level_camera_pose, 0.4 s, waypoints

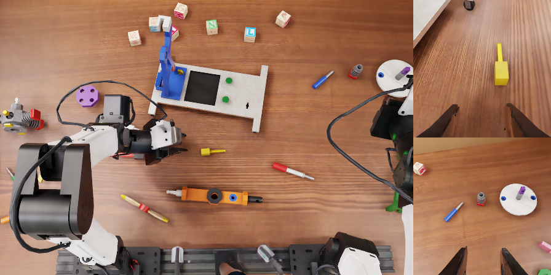R 366 638 269, 19 60 78, 97 -1 -23, 27. L -71 844 247, 84 53 11, 11 4 -99, 36. Camera 886, -1 95 30, 100 1 0
R591659317519560578597499477027 L482711312584553511511504401036

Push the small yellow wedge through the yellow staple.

R593663317522562576596500473026 L484712308587550507509499400038
